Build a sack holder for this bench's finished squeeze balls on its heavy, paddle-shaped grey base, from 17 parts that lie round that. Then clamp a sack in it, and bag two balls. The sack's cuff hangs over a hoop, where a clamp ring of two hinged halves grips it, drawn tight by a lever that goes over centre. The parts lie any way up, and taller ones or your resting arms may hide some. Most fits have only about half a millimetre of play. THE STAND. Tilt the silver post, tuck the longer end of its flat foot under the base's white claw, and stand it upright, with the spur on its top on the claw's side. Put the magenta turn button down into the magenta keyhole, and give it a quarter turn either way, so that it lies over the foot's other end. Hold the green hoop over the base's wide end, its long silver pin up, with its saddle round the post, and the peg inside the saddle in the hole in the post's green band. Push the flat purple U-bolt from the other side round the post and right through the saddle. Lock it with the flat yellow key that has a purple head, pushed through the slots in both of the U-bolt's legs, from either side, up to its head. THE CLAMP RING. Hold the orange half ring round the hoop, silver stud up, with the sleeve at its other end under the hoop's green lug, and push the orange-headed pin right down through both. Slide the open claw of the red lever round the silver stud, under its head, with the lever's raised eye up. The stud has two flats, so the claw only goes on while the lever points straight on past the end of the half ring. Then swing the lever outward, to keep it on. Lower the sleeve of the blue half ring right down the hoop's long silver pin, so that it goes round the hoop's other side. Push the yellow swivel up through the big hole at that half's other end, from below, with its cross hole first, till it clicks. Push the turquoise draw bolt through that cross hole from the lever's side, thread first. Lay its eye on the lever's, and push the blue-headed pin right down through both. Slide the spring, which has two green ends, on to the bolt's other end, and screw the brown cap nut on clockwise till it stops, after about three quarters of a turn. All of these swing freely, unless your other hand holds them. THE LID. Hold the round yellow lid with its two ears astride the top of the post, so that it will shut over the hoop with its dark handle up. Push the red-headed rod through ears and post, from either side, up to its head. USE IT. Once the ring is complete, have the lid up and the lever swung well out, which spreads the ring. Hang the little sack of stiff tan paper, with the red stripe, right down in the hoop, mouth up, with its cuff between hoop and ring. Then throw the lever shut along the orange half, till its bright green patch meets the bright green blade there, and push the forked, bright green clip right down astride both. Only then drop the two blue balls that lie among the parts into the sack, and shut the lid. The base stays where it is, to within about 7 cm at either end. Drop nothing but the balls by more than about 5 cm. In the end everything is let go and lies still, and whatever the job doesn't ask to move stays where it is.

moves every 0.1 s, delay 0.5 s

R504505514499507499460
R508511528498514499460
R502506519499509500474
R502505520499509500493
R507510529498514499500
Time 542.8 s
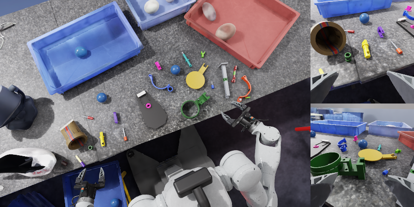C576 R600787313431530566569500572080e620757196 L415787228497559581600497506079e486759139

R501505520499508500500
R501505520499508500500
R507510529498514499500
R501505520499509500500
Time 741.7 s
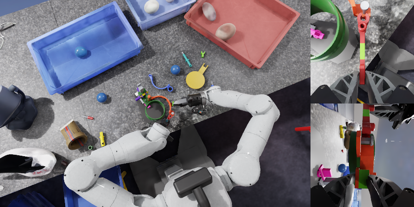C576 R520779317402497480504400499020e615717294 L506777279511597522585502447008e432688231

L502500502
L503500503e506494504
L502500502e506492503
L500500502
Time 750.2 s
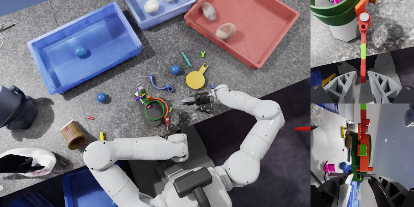C576 R530779319402497480504400499030e623721288 L517778271493597525599503515017e445695247

hold
R500501501498502499489 L500494499
R499502503497503498489 L500488498
R498501502497503498494 L501484499502501500500
R497500502497503498500 L501484499
R498500502496503498500 L501485499
R498500503496503498500 L500485500
R498500503497503498500 L500484499501500499500
R498499501 L501489500
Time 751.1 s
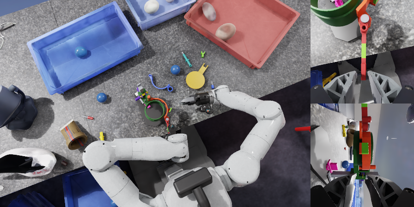C576 R530781320401499484501400502020e624721288 L517774271493596526599503515017e445693246

R498499501498502499500 L499495506503502499500
R498500502496503498500 L496499511504503499500
R498500502496503498500 L495500513504502499500
R498500503497503499500 L495500513504502499500
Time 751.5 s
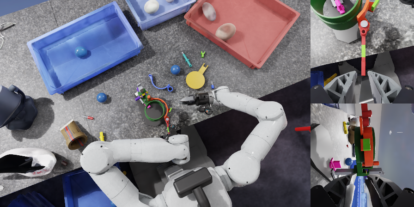C576 R530781321401502489497400507020e625720287 L517768270494596527599502515017e444691244

R497500503497503499500 L495500513504502499500e495495493
R497501502497504498500 L495500513504502499500e495495493
R498500502497504498500 L494500514505502500500
R499499501498502499500 L496500509503501500500
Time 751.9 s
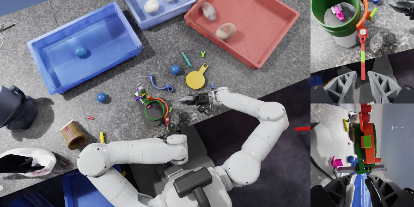C576 R529782322400504492495401512020e626719286 L516767274496595532599500512017e442690242

R498499502498502499500 L496501508503502499500
R498500502497503498500 L496500512504502499500
R498500502496503498500 L495501512504502499500
R497499503496503498500 L496501513504503499500
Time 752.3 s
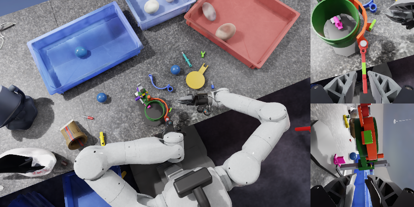C576 R529783324400507497492402517020e628719285 L514767280499592539600498509017e440689240

R497500502497503498500 L494501513503502499500
R497499502497503499500 L494501513504502499500
R498500503497503498500 L495501513504502499500
R498500502498502499500 L497502507
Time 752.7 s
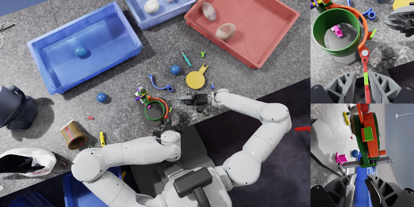C576 R528784325401510501490403521020e629718284 L513766285501590544600496505017e438690238

R498499502498503499500 L496501509503501499500
R498501502497503498500 L495500512504502498500
R498500502497503498500 L493502512504502499500
R497500503497504498500 L493501513504502499500
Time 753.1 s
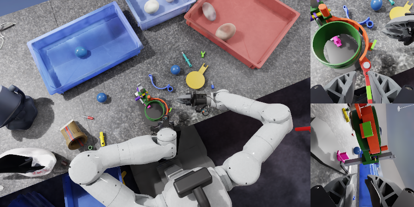C576 R528785326401514505488404527020e630717283 L511766290504587549600495501017e435691235

R497500503496504498500 L494502512504502499500
R497500503496503498500 L493501513504502499500
R498499503497503498500 L494502511504502499500
R498500503497503498500 L492501512504501499500
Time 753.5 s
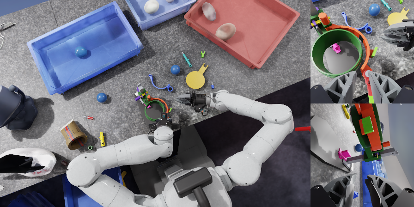C576 R527785326402516508487406531020e630717283 L510766294507584554600493499017e433692234

R497500503497504498500 L492502511504502498500
R497500503497504498500 L491501512505502498500
R497500502496504498500 L490502511504502499500
R497501503496504498500 L491502511504502499500
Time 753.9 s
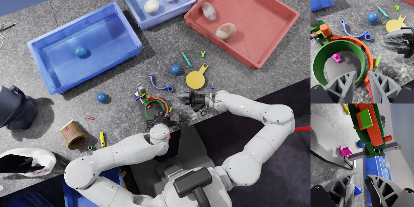C576 R526786328403521512485409537020e631716282 L507766301510579560599492494017e430694230

R497500502496503498500 L490502511504502499500
R498500502498502498500 L493503508503502499500
R498499503498503498500 L491502507503501499500
R497500503496504498500 L489501507504502499500
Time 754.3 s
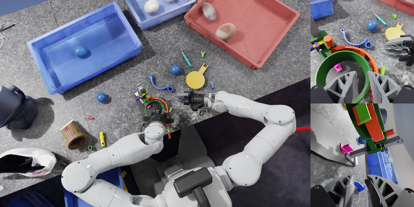C576 R526787329405525516484411542020e632715282 L505766305514575564599490490017e428696227

R497500503496504498500 L486502507505502499500
R497500503497504498500 L486503507505502499500
R497499503497504498500 L487503507504502498500
R496499503496504497500 L487502508504502498500
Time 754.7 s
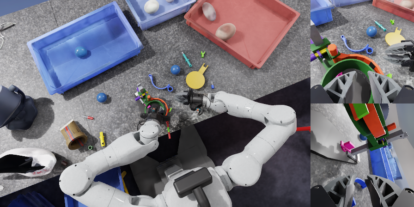C576 R525788330407530520483414548020e632715281 L501766310518570569598489486017e425698223

R497498502498502498500 L490501505
R497498502498502499500 L489502501503501499500
R498500503497503498500 L488501500505502499500
R496499503496503498500 L484504499504501499500
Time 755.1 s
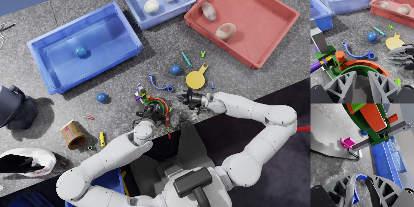C576 R525789331409535523483418554020e632714281 L497766313522564573597488481017e423700218

R496499503496504498500 L486503499504502498500
R496500503497504498500 L485502499504502498500
R496500502497503498500 L483503500504502499500
R496499502498502499500 L488503500503501499500
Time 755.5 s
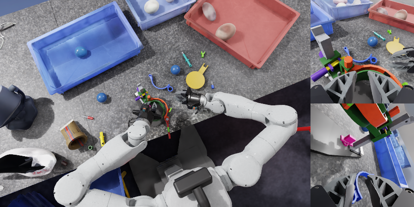C576 R525790332411539525482421558020e632714281 L493765315525560576597488478017e421701214

R496498502497503499500 L489504497503501499500
R496500503496504497500 L489503494505502498500
R495499503497503497500 L486504492505502498500
R495499503497503498500 L486505492504502499500
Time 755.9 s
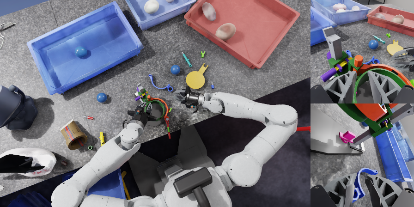C576 R524791334415544528483425564020e632713282 L487766315529553579595488472017e418704206

R496500503496504498500 L486505492504502499500
R496500502496504498500 L486505492505502498500
R496499502496503498500 L487506491505501498500
R496500502496503497500 L488506490504501498500
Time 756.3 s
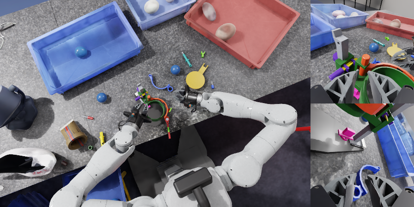C576 R523792335418548530483429569020e631713283 L482766313533547582594488469017e417706199

R496499504497503497500 L490506489504502498500
R496499503497503498500 L489505489504502499500
R496500503497504498500 L489506489504502499500
R496500502496504498500 L488505490505502499500
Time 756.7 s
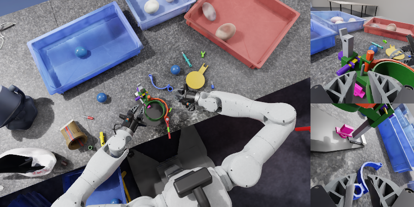C576 R523793336422553531485435574020e630712284 L477767310537539584593489465017e417708192

R496499501497502498500 L490506492503501499500
R496499502498502498500 L492506491503501499500
R497500503497503498500 L493505489504502499500
R497500503497503498500 L490507487503501499500
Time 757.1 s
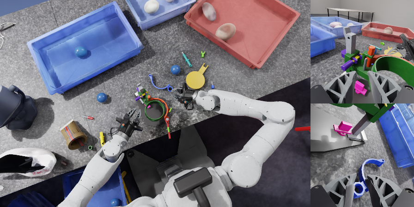C576 R522794338426558533487439578020e628712285 L474768305541532585591490460017e417710186

R497499504497503498500 L490506488504501499500
R497500504497503498500 L491506488504502498500
R497500504497503498500 L491507487504502498500
R497500503497504497500 L490506488504502499500
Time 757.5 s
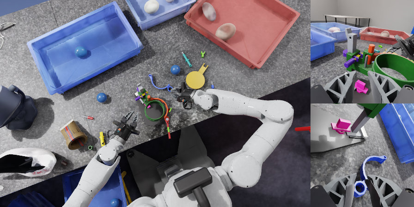C576 R521794338429562533488444582020e627712287 L471769301544526586590491457017e417712181

R497499504497504497500 L491507488503502499500
R496499503497503498500 L491506488504501499500
R497500504497503498500 L492507487504501499500
R498500504497503498500 L492507487503502499500
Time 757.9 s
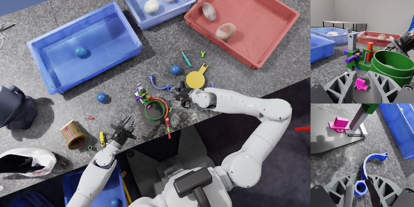C576 R521795339432566533490448585020e625711288 L468770297547520586588492454017e418713178

R497500504497503498500 L491506487504502499500
R497500504497503498500 L491506488504502499500
R497500504497503498500 L492508487503502499500
R498499503498502498500 L494505492
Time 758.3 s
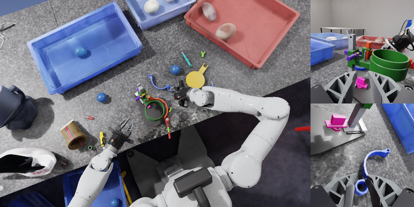C576 R520796340437570533493453588020e623711290 L465772292550514586587494450017e418714175

R498499503498502498500 L494505492502500499500
R498500503498503498500 L493504489504501499500
R497500504498503498500 L492507488503502499500
R497500503497503498500 L493506490503502499500
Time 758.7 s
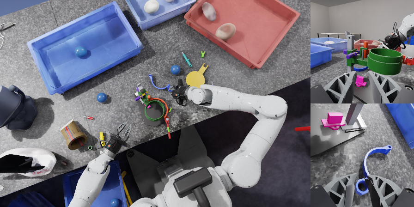C576 R519797341441574532496458591020e620710292 L462774287554506584584496446017e419714174

R498500503497503498500 L493505491503501499500
R498499503498502498500 L494505491502501499500
R498499503499502499500 L495505492502501499500
R498499503499502499500 L495504493502501500500
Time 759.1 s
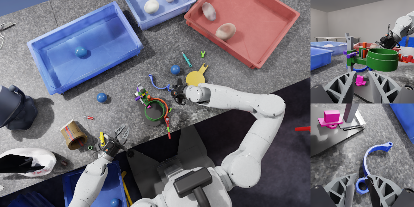C576 R519797342444577531498462592020e618710293 L459775283556502583583498445017e419715174

R499500502498502499500e494495503 L496505493502501500500
R499500501498502499500 L496503494
R499499503 L498503496501501499500
R498501503500501499500 L498501498
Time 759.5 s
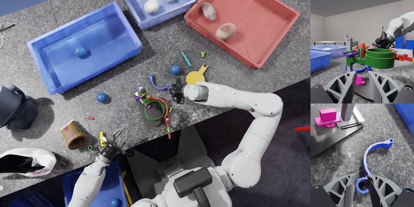C576 R518798343447579530501465594020e616710294 L457776279557497582582499443017e419716175

R498503503499502498500 L499503500e502505495
R498503502498502498500 Le502505493
R497503502
R498504502499501499500
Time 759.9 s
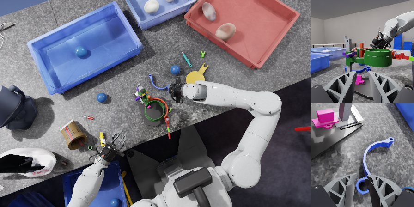C576 R518798343449581529503467594020e614709295 L456776277558494581581501442017e419717176

R498504501498502499500
R498503502
R498503502499501499500
R498504502498502498500
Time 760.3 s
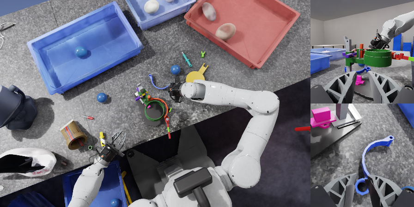C576 R517799344451582529504469595020e612709296 L456777277559494581581500441017e419718175

R497504501498502498500
R497503501
R498503502498501499500
R499503502 Le502502494
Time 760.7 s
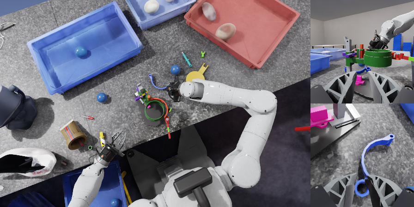C576 R517800345453583529506470595020e610709297 L456777277559494581581500441017e419718175

Le502502494
hold
hold
hold
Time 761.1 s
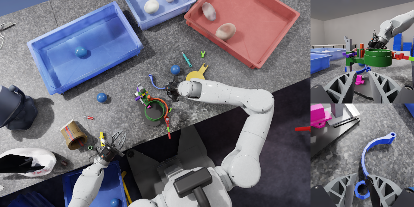C576 R516802346455585527507473596020e608710298 L456777277559494581581500441017e419718175

hold
hold
hold
hold
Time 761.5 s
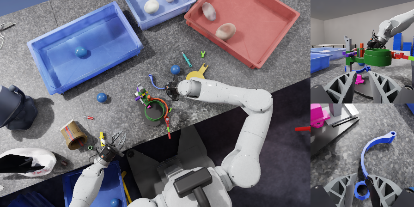C576 R515802346455585527507473596020e607710299 L456777277559494581581500441017e419719174

R493506502
R486513505
R483517505
R485516505501500500500
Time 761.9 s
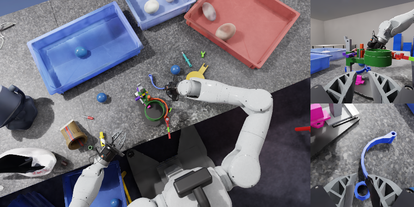C576 R515802346455585527507473596020e606710299 L456777277559494581581500441017e419719174

R490510503
R493509502
R494510504
R494510503
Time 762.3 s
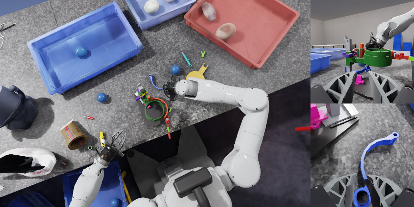C576 R511806348455585527507473596020e602712300 L456777277559494581581500441017e419719174

R495508502
R496505501
R497504501
R497504502
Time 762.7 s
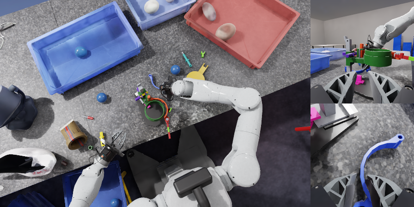C576 R508811349455585528507473596020e597715302 L456777277559494581581500441017e419719174

R497503502
R497503501
R497504501
R497504501
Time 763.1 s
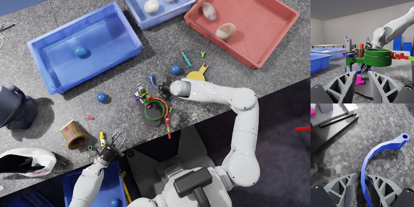C576 R507813350456585528507473596020e595716302 L456777277559494581581500441017e419719174

R498502501500499500481
R499500500500499500481
R500500500500500500493
R500500500500500500494
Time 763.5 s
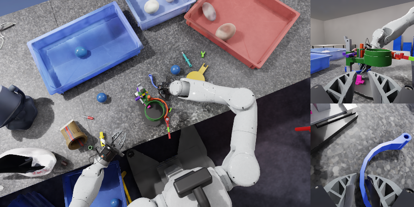C576 R506815350455585528507473596020e593717302 L456777277559494581581500441017e419719174

R500500500500500500494
hold
hold
hold
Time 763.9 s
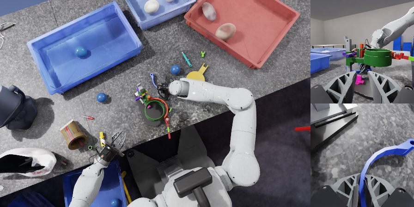C576 R505815351455585527507473596008e593717302 L456777277559494581581500441017e419719174

hold
R500478500
R500455500
R497440503
R496439503
R497440502
R497440503
R496440501
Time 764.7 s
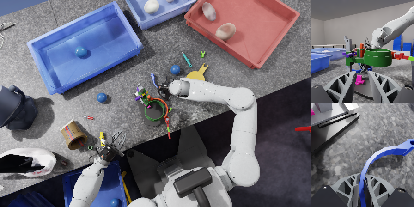C576 R506811350456586527507474596008e594715302 L456777277559494581581500441017e419719174

R496441499501501502494
R493443491501504503494
R490445485500506503494
R484453473499509504494
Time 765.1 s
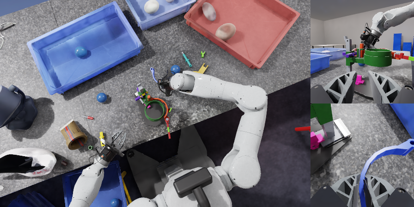C576 R506786350456586527507474596008e600704301 L456777277559494581581500441017e419719174

R480460466499513506494e499488497
R480476462498511506494e495486498
R484485466499510504494
R486490470499509503494
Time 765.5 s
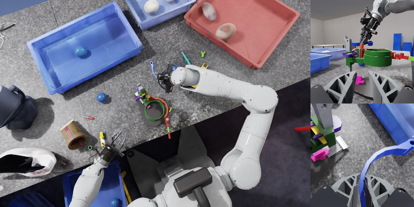C576 R504767347456585528512475596008e603697299 L456777277559494581581500441017e419719174

R484492469499509504494
R483493468499511504494e482476497
R485495469499509503494e481475497
R487496472500509503494
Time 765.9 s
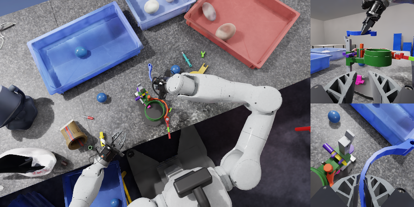C576 R497754333456583534534480592008e601692298 L456777277559494581581500441017e419719174

R485499470499511504494
R486500470499509503494
R485500469499509504494
R484501468498511505494
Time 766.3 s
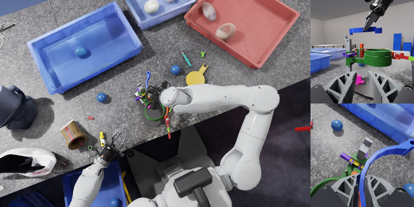C576 R491752320457582539549485586008e595687298 L456777277559494581581500441017e419719174

R485502470498508503494
R486506471498509503494
R486509471498511504494
R488510473498509503494
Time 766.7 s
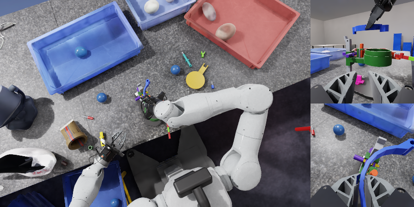C576 R486752309460580544564490576008e585682298 L456777277559494581581500441017e419719174

R493514484499505502494e480499497
R497517494e489500498
R500516500500501500494
R500513499
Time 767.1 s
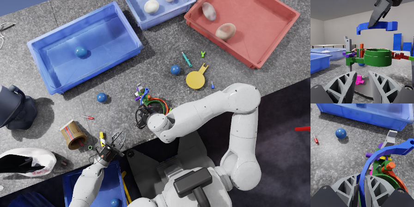C576 R480754298463579548576496565008e574681298 L456777277559494581581500441017e419719174

R500511499499501500494
R500509499
R499507499500501501494
R499506499
